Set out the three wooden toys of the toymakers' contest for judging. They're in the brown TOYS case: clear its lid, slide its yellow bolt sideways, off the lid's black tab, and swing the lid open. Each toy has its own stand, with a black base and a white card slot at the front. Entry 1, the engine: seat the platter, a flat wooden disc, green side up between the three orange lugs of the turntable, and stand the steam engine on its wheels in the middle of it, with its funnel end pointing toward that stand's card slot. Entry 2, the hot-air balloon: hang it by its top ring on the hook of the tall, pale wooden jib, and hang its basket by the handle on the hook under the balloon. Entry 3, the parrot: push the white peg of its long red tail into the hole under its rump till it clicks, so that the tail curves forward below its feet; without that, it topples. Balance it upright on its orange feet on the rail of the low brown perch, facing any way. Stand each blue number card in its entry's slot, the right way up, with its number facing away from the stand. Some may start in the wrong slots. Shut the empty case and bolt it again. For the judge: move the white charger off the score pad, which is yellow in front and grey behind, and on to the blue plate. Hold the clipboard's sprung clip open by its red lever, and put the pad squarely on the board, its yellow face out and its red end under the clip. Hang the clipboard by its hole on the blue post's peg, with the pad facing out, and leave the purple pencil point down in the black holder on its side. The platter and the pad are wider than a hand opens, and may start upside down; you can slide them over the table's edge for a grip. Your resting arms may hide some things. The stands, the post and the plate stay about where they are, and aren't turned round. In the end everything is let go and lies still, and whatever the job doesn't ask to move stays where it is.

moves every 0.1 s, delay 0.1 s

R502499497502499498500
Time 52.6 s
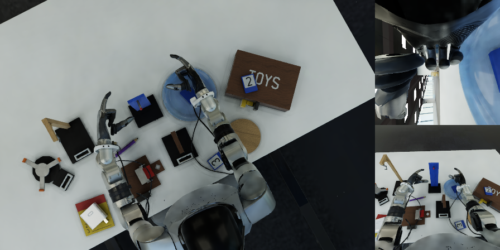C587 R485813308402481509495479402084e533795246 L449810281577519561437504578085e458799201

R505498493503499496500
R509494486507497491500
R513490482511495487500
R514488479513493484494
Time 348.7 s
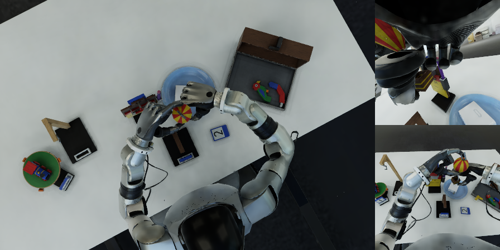C587 R496786277451576456583524449046e563783253 L493763272594525523496441581048e458796209

R517484515
R519488515505502500500
R518493514508503499500
R514503510514505498500 L497501498500498500490
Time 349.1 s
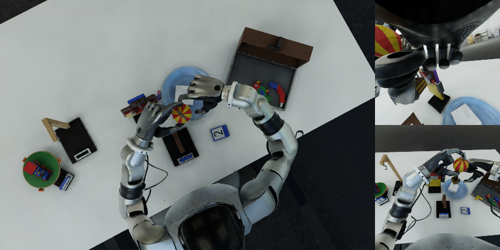C587 R501782281451577459582525449046e565781253 L493763272594525523496441581048e458796208

R511512508518508496500 L494502495500495500490
R506519504520508496500 L486505489500489500490
R503518503522508496500 L479508484500484500490
R500519502521508496500 L473511479501481500490
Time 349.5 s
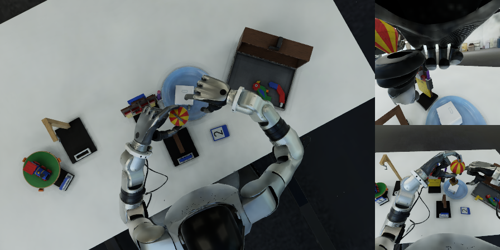C587 R505788283452585478579530447046e569782249 L490765269592525530489443581048e458798204

R497519501521508496500 L472512477501480500490
R496513501516505497500 L478507482502485501490
R496513500515505497500 L478508483502486501490
R497515499515505497500 L475511482502485500490
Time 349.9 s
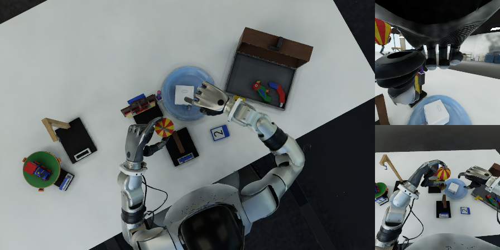C587 R504794283456590500576538448046e570786244 L481770263584524549471444578048e460801190

R497516498514505497500 L476512481501486500490
R496515499514505497500 L476511481502486501490
R496515499514505497500 L474512481501486500490
R496514498513504497500 L475513482501487500490
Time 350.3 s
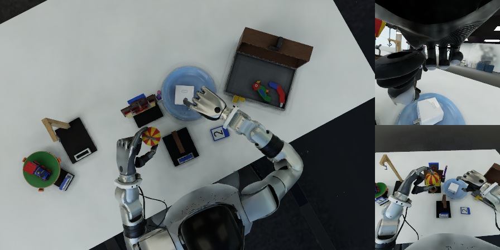C587 R504801283460590518574543449046e570790239 L471777255573524565455445570048e464801177

R497510499510503498500 L473513483501487500490
R497507498508502499500 L471516483500487499490
R498506498506501499500 L472515485499488499490
R498503498504500499500 L471514486499488498490e511497488
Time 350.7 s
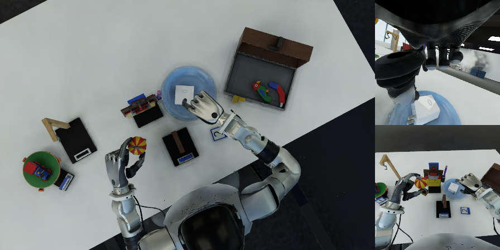C587 R503804283463589527573546450046e569792237 L462781250563524574446445563048e468799169

R498500498 L468515486499487498490e511498491
R498500497 L469515487499487498490
R498499497 L468515488498487498490
R498499497 L465515489498487497490
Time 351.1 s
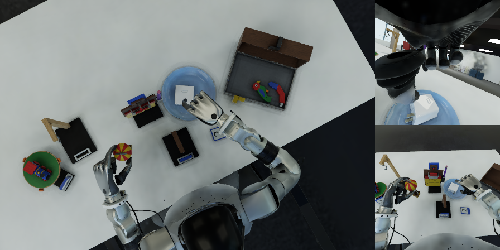C587 R503805283464588530573547451046e569793236 L452786246551524583436447555048e471798166

R498499498 L467514489498487497490
L465513491498487497490
L463511493497486498490
L464511495497487498490
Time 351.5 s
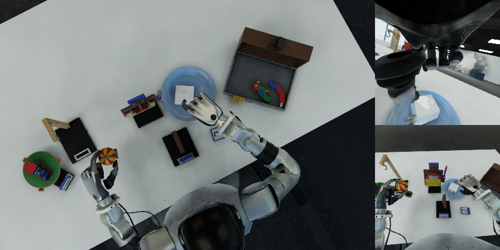C587 R503805283463588530574547451046e569793236 L439791243537524590426450544048e470798167

L462510496496486498490
L460509498495486498490
L462508499495487498490
L466506501496488498490
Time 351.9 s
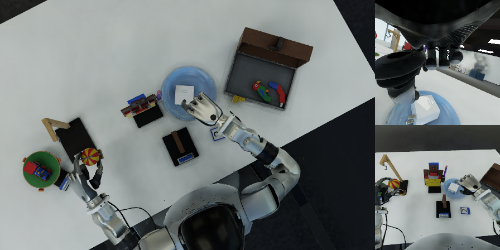C587 R503805283463588530574547451046e569793236 L428793243525526593419453535048e468799169

L471505502496490499490
L475504503496492500490
L480504502496494500490
L485503503497495500490
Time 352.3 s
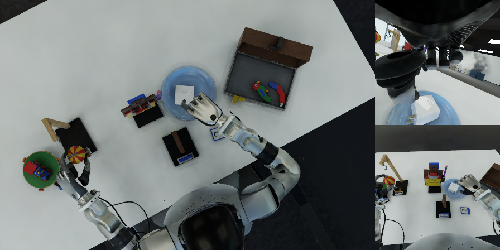C587 R503805283463588530574547451046e569793236 L418794245516529594415456528048e464800174

L488501504498497501490
L490501505498498501490
L492501505
L494501504
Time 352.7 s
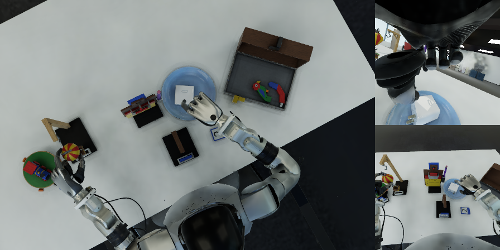C587 R503805283463588530574547451046e569793236 L415794247513530595414456526048e462800176

L494501504
L495501505
L496501504
L498501502
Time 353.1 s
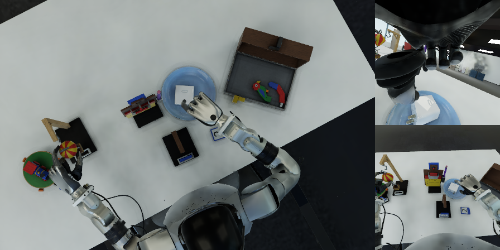C587 R503805283463588530574547451046e569793236 L413795248513530594414457526048e460800177

hold
hold
hold
hold
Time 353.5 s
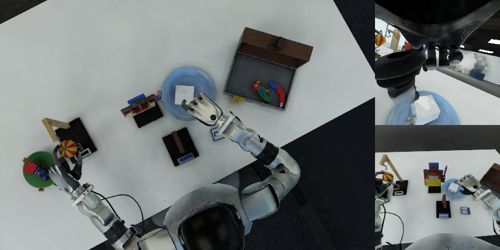C587 R503805283463588530574547451046e569793236 L413795249513531594414457526048e460799178

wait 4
L499500500
L498501501
L496501503
L496501507
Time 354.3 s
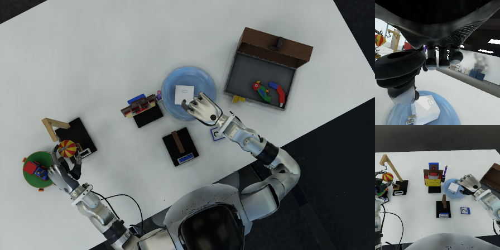C587 R503805283463588530574547451046e569793236 L412795249513531594414456526048e459799178

L495501509
L495502510
L495502509
L496503508
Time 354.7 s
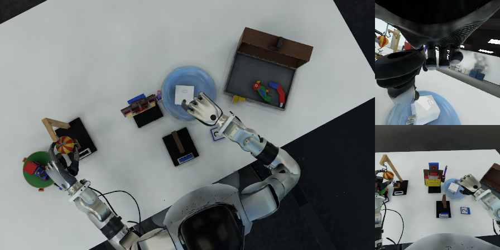C587 R503805283463588530574547451046e569793236 L410796252513531594414456526048e458799181

L496504507
L497506506
L498507506
L499505504
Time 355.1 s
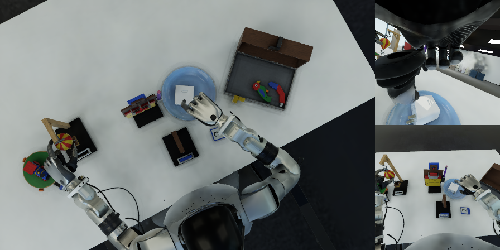C587 R503805283463588530574547451046e569793236 L409797254513532594414457526048e456799183

L500504503
L500504503
L500504503
L500504502
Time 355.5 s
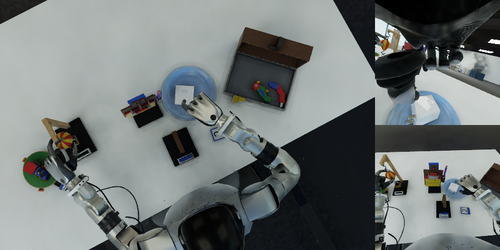C587 R503805283463588530574547451046e569793236 L408799255512532594414456526048e456799184

L501503501
L501503501
L501503501
L501503501
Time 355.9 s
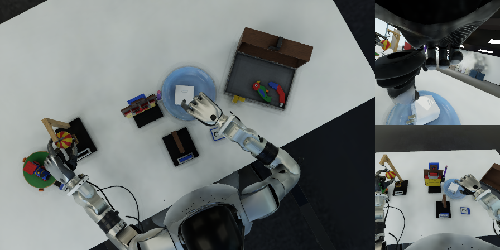C587 R503805283463588530574547451046e569793236 L408799255512531594414455526048e456799185

L501503501
L501503500
L501502500
L501502500
L501502500
L501502500
L500502500
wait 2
R504500498498502501505 L500501500499500499514
R507500497495503501505 L500500500
R515499493491506502507 L500499500499500499513
R520498491487508503505 L500494500
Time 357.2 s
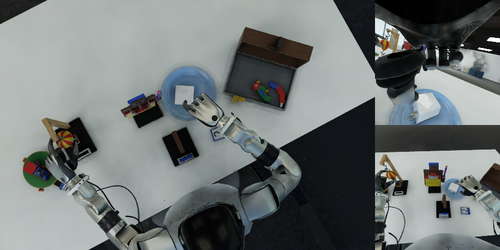C587 R504805282464589527572546448049e570793234 L409801255513533593413458527053e456799185

R525500489484510504506 L500491500503500502513
R526501489483511504505 L500492500503500502513
R527505488482511504507 L500493500502500502508
R527508488482511504506 L500492500502500502500
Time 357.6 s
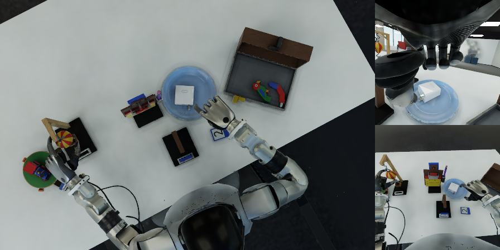C587 R513807277463592514563536432055e574791228 L409801255513533593413459527065e456799184

R527512488483511504507 L499490497503500502500
R527515488483511504506 L498490493
R527518488483511504500 L497488485
R525519490484510503500 L497484481
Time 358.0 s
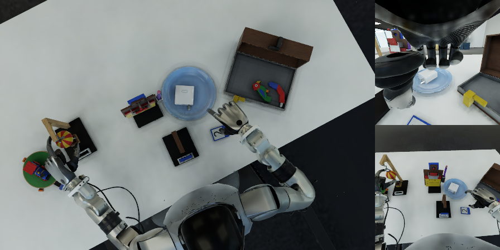C587 R523813272459591497550520416061e578789220 L409799253513532594414457527066e456799183

R519516493488508502500 L497485485
R515514494491506502500 L497487490
R513514495492505502500 L498490493
R513514495492505501500 L498492493
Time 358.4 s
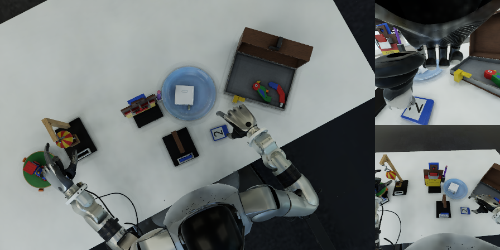C587 R529818270457590490543511410061e580787216 L408796249513532594414457527066e457798180

R511512495493504501500 L498493494
R509510496494503501500 L498494495
R507507497496502501500 L498495496
R506506497496502501500 L498496497
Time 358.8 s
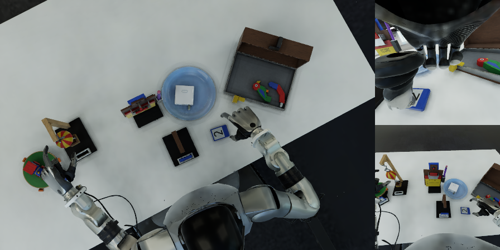C587 R532821268455588485539505408061e580787214 L408795247513531594414457526066e457798178

R506507497496503501500 L498496498
R506508497496503501500 L498497499
R507508496496503501500 L499497499
R506507497496502500500 L499497499
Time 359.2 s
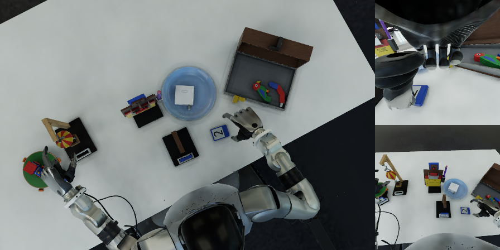C587 R533823268454587484537502407061e580787214 L408795247513531594414457526066e457798178

R504504498 L499497499
R502502499
R502502498
R502502499
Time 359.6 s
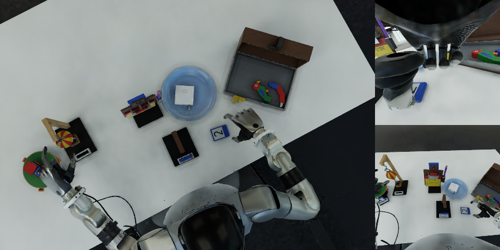C587 R534824267453587482536500407061e580787213 L407794247513531594414456526066e457798178

R501501499
R501501499
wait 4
R499503499
R497506498
R493512496
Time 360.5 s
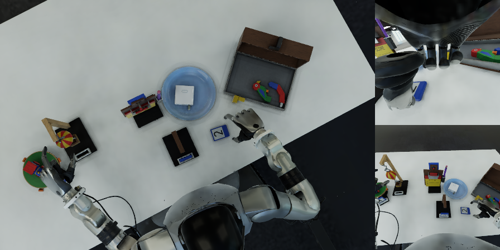C587 R534825267453586482536499407061e580787213 L407794247513531594414456526066e456798178

R490517495501501500500
R490518495
R491516496
R493511497501500499496
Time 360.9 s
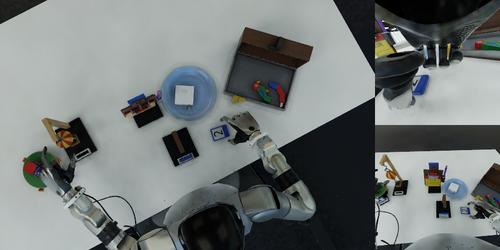C587 R531830266452586482534500406061e578789212 L407794247513531594414456526066e456798178

R495508498
R497504498500500499494
R498502499500499499495
R498502499
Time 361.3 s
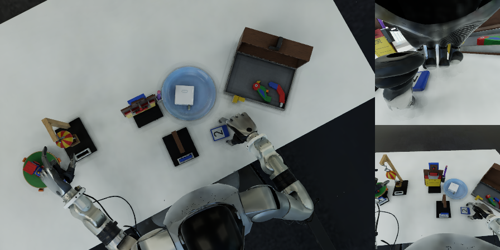C587 R530832265453586483534500406058e577790212 L407794247513531594414456526066e456798178

R497502500
R498502500
R498502500
R498502500
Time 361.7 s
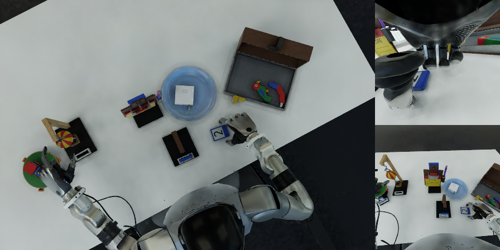C587 R530832265453586482534499406057e577790212 L407794247513531594414456526066e456798178

R498502500
R498502500
R498502500
R498502500
R498502500
R498502500
R498502500501500500460
R498502500501500500460
R500501502501501500465
R500501502501501500465
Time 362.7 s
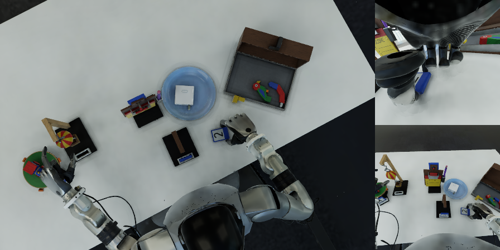C587 R530832264453586481536499407039e577790212 L407794247513531594414456526066e456798178

R500501502501501500465
R500499501
R500497502
R500490501
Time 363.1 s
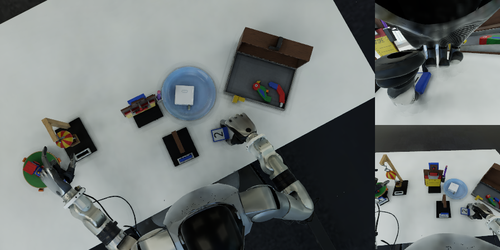C587 R530831264453586482535499406039e577790212 L407794247513531594414456526066e456798178

R499484501
R498476500
R497473501
R498476501
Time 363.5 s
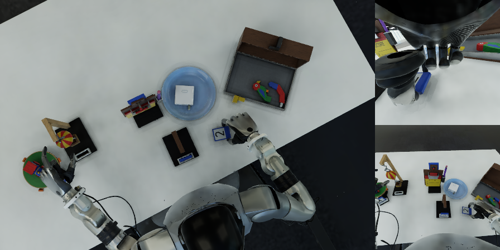C587 R530827265454587482534499406039e578789212 L407794247513531594414456526066e456798178

R498481501
R498490500
R498495500
R499498500
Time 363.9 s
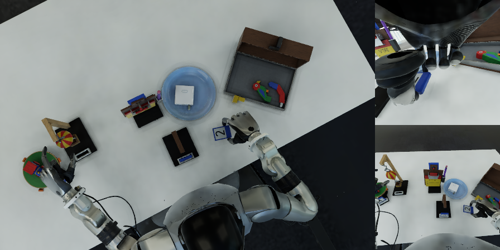C587 R530821265453587483534499406039e579788212 L407794247513531594414456526066e456798178

R499498500
R499498500
R498498499
R498499499
hold
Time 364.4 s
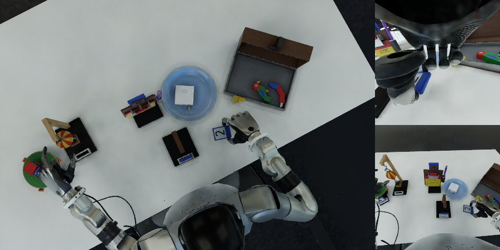C587 R530821265453586483534500406039e579788212 L407794247513531594414456526066e456798178

hold
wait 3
R497494500501498499490 L504494498499502502500
R495488501502495498490 L508488496499503505500
R489477501503489497490 L517475492500506510500
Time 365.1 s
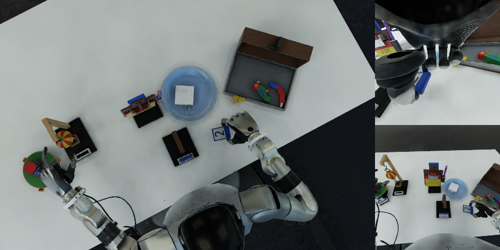C587 R529820265453587482536500407039e579788213 L408793246513532594415455527066e457797177

R484470502504485496490 L524466489501508514500
R480466502504482496490 L528461488501511517500
R479467501504481496490 L530460489502512519500
R480469500504480496490 L531463490502513519500
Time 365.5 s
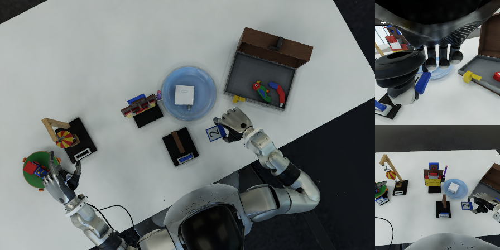C587 R523810266462590479553503415039e580786221 L416783242517535592426443536066e457795171

R479472499504480496490 L531466491502512519500
R479476499503479496490 L530470492501512519500
R479478499503479495490 L529472492501512520500
R480482500502479495490 L528475492501512520500
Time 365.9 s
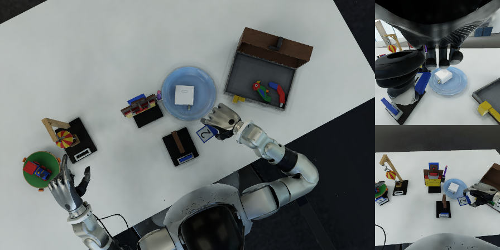C587 R515799266472593478573506432039e578784235 L426772240522539589447428545066e457792165

R481485500502480494490e481495533 L528477492501512519500
R481488501502480494490e479495531 L527480493501512519496
R480489502503480494490 L527482494501512519500
R480491502503480495490 L526485495501512519500
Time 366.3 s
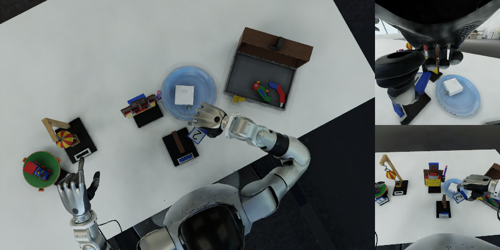C587 R508792266484596477588504453039e572781247 L436764237525544586473418550066e455789163

R480493501503480495490 L525487495500511518500
R480495502503480495490 L524489496500511518500
R479496502503480495490 L524490497500511518500
R479499503503480495490 L523493498500511519500
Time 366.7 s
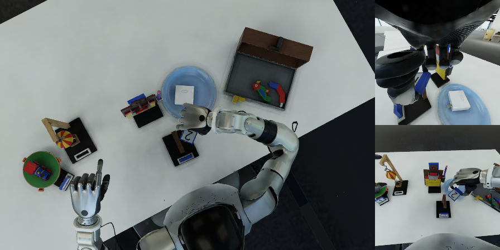C587 R500790266495598480597500477039e563778256 L445759236527550582500415552066e452786162

R478500503504479495490 L523495498500511519500
R479503503504480495490 L522497499500511519500
R480505503504481496490 L521498500500511518500
R485506503503486497490 L520501502500511518500
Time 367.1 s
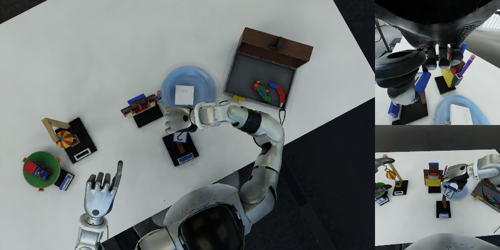C587 R493791266506599485600495503039e553775261 L455757236526556578528418550066e448783164

R489504504502490498490 L520503503500511518500
R493500504502495499490 L520506504500511517500
R495496503 L520507504500511517500
R497494503 L519509505500511517500
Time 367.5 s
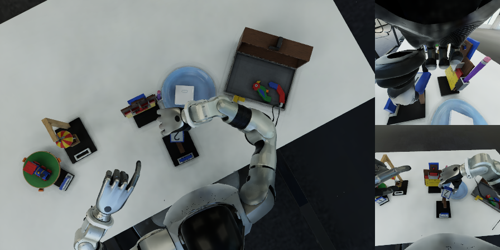C587 R490794266511599488599490514039e548774263 L463758237523562575553427544066e444780168

R497493503 L519511506500511517500
R496493503 L519513507500511517500
R496493503 L519515508499510517500
R498495502 L518517509499510517500
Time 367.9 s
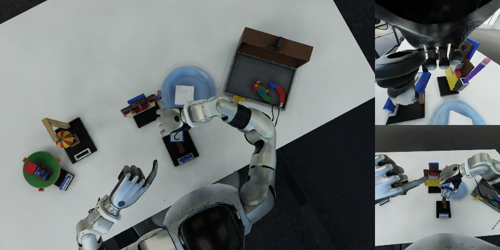C587 R490793266511599489599490514039e547774263 L470761239519566572574442534066e440777173

R498497501 L517519510499510517500
R499497500 L517521512499511517500
L517523512498511517500
L517526513498511517500e495500531
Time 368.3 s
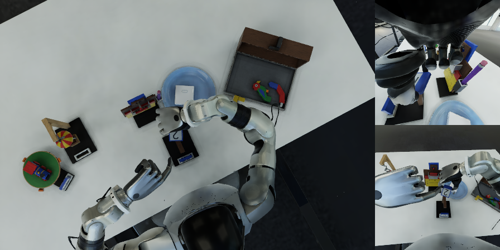C587 R489792267510599489599491514039e547774263 L478767242513569571590461521066e436774180

L517529513498510517500e497504533
L516532515498510517500
L514534515497509517500
L509525511497506512500
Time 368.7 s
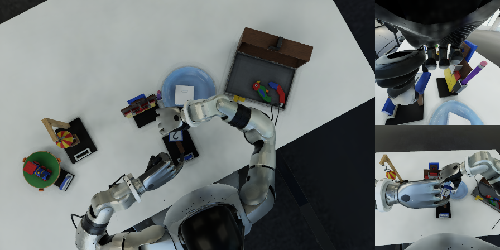C587 R489792267510599489599492514039e547774263 L485776246508571570598482507066e435774191

L505522511498504509500
L504519511499503507500
L504518512499503507500
L503515510499503506500
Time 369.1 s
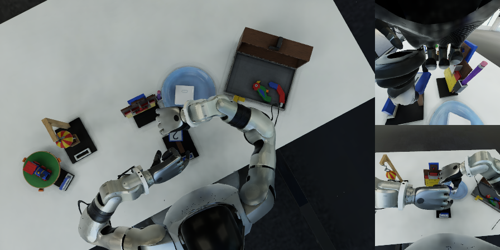C587 R489792267510599489599492514039e547774263 L488783249504573568600494500066e436776198

L502512509499502505500
L501507507
L501505506500500501500
L501505506500501501500
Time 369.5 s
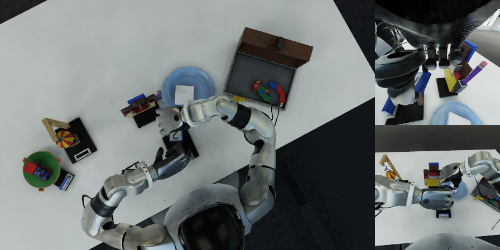C587 R489792267510599489599492514039e547774263 L489788250502574568600501497066e437777202

L502506507500501501500
L502507507500501502500
L502506507500501502500
L501503505
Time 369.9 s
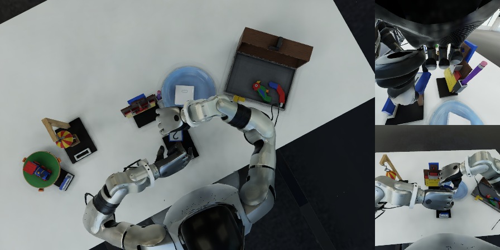C587 R489792267510599489599492514039e547774263 L490790251501574568600503495066e438778203

L500500504
L500498504
L500498504
L500498503
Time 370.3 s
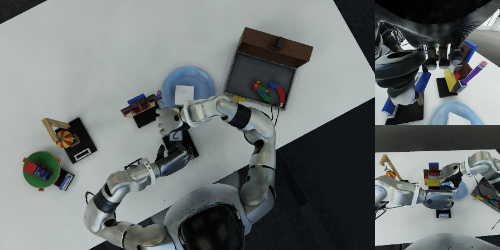C587 R489792267510599489599492514039e547774263 L489791252500574568600505495066e438778204

L500498503
L500498503
L500499502
hold
